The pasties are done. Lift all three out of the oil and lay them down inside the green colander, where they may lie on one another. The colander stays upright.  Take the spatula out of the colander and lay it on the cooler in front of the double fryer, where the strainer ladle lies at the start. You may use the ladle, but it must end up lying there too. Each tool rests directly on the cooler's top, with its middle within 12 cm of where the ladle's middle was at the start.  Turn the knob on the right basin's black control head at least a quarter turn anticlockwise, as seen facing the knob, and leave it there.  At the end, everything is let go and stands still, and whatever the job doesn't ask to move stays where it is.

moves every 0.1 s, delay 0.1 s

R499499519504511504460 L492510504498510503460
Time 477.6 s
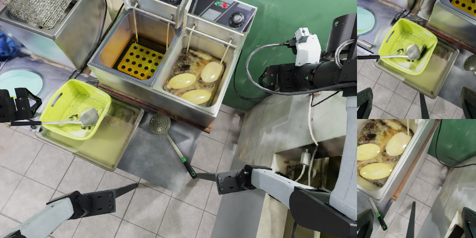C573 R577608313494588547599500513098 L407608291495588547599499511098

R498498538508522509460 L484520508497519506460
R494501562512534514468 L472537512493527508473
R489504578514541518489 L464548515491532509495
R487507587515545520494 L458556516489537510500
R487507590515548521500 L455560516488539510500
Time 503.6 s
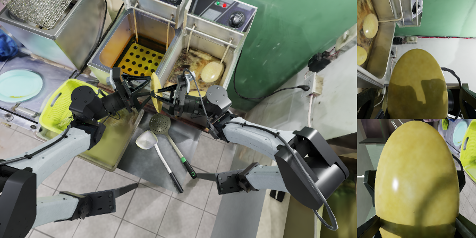C573 R488629306402502518501600498065 L487629316587503548501400504095

L513500503501498500500
L506499504
L501498505
L500498506
L501498505501499500493
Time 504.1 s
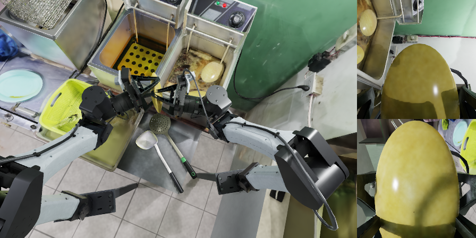C573 R488629306402502518501600498065 L492629315588503548501400505095

L501498505501499500493
L501498504501499500486
L500499502501500500486
L500500501501500500486
L500500500501500500486
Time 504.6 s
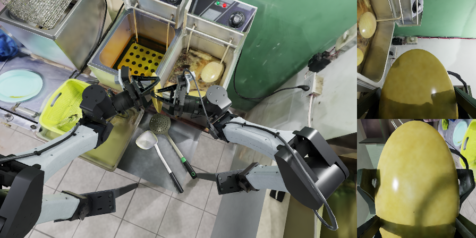C573 R488629306402502518501600498065 L492629317587503549501400505076

L500499500501500500486
L500499500501500500486
L500499500501500500486
L500499500501500500486
L500499500501500500486
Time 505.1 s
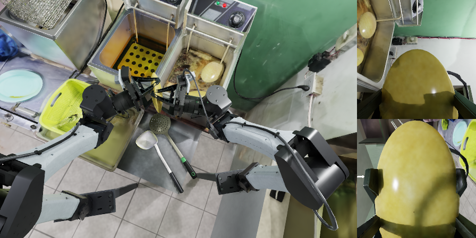C573 R488629306402502519501600498065 L492629317587503549501400504066

L500499500501500500493
L500499500500500500493
L500499500500500500493
hold
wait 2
R500499499500500500534
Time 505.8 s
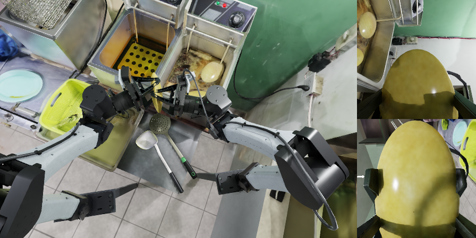C573 R488629306402502519501600498065 L492629317587503549501400504066

R499500498500499500534
R511506495498499498522 L501499499
R523512492496499495500 L501499498501501500490
R539523498493504487500 L491502489501503502490
R548531505490508479500 L480507481500505503490
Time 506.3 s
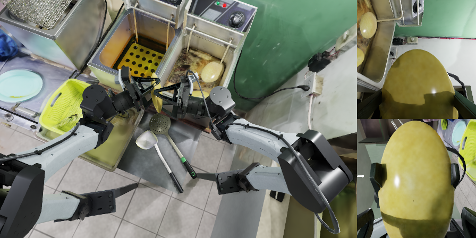C573 R493630305402503519503600498098 L492629317587504549502400505066

R546538516489513470500 L460522477500508511490
R542545521486516463500 L446532474500511518490
R540547528485520457500 L438536481503513524490
R545545533485523454500 L439541484503514527490
R551545534486526452500 L441544486502516529490
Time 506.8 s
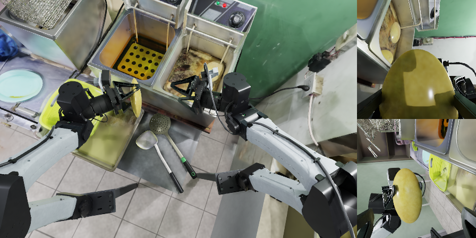C573 R507634315413533536532594490098 L472639315585520548521402504066

R555546535486527451500 L443544486502517530490
R556552535484527451500 L441551485501519532490
R558552534484528451500 L440556483499520533490
R558551531485528451500 L437556485499519534490
R558548529487528451500 L435552488500517534490
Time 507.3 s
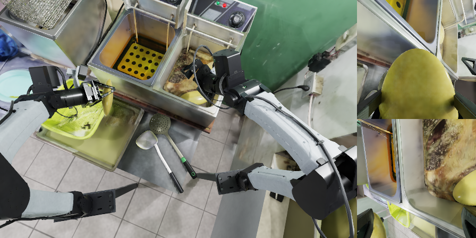C573 R522644333455572552566566466098 L444654321575552541560420492066

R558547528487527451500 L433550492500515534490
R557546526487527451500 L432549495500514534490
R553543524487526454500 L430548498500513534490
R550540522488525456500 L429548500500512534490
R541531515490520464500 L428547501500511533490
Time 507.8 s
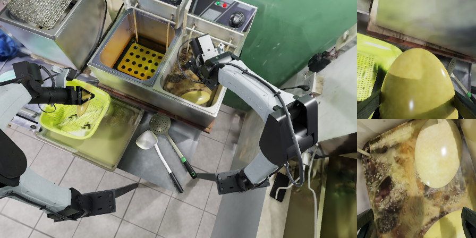C573 R536661350512587547576523439098 L416672325549579536587456479066

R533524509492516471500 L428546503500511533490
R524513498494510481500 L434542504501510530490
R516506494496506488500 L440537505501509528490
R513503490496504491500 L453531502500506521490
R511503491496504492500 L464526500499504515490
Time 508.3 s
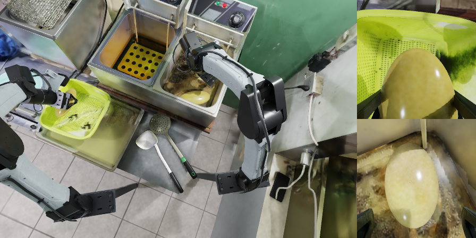C573 R541668356535584541570505429098 L390689327519592534595492468066

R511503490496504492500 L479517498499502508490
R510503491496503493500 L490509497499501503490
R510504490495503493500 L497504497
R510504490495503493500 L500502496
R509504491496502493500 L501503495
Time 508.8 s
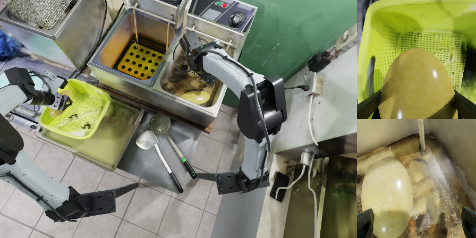C573 R542668356537584541569504428098 L382694328509593534594504465066

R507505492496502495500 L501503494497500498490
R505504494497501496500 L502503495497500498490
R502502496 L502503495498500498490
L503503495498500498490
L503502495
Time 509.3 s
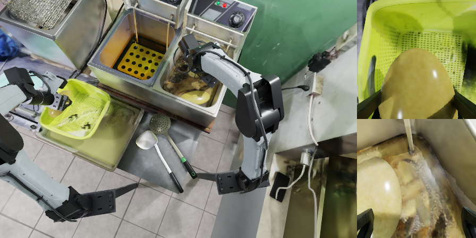C573 R544669354543583536568497427098 L382694328509594534594503465066

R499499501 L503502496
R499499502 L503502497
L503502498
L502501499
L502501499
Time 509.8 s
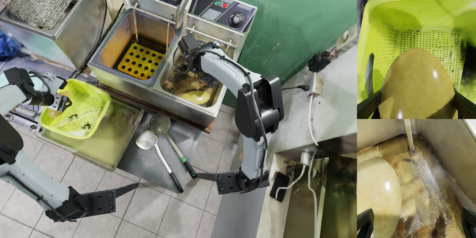C573 R544669354543583537568497427098 L382694327510594533594502465066

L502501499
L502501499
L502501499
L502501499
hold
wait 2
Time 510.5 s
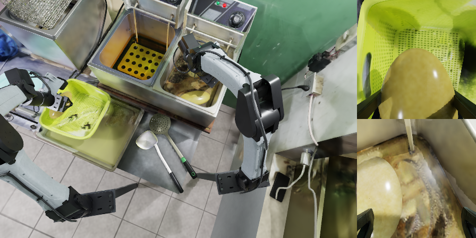C573 R544669354543583537568497427098 L382695327511594532594501465066

hold
R491500507500491501500 L498509505502500501490
R483499515500482501500 L496518508503500502490
R473499522500473501500 L496536508504500502490
R467499525500467502500 L496548507503500501490
R469500520500471502500 L498554505
R473501516500476502500 L497552505502499501490
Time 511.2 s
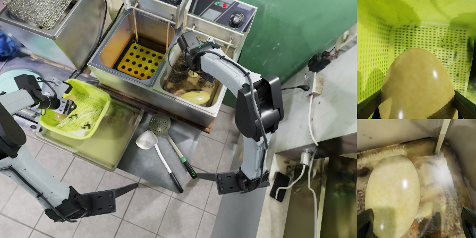C573 R539668360534583545582497443098 L383707327511594532594501465066

R482503508499485502500 L496542506503499502490
R489504503499491502500 L496534507503499502490
R492504500499495502500 L495526508503499502490
R494504499499497502500 L496522508503499502490
R494504499499497502500 L495513508503499502490
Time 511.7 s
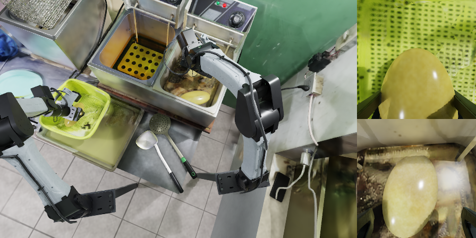C573 R535668363527583549589497455098 L384725325512595530594499465066

R494504499 L495504509503499502490
R494504499 L494497510503499502490
R495504499 L494496510503499502490
R495504499 L494496510503500502515
R497503498 L494497510503500502515
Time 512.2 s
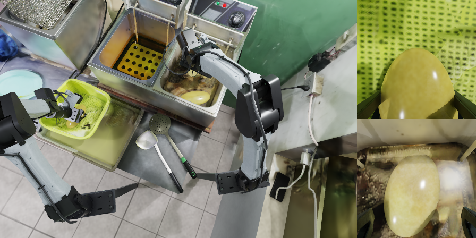C573 R534668363526583549590498456098 L384728324512595530594499465067

R498503498 L494496510503499502511
R500502498 L496498507
R500500500 L497500503
hold
hold
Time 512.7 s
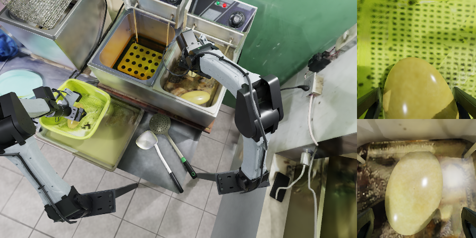C573 R534669362524584549590499457098 L383727327511594533594501465079

hold
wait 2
L500502499
L500502498
L500501498
hold
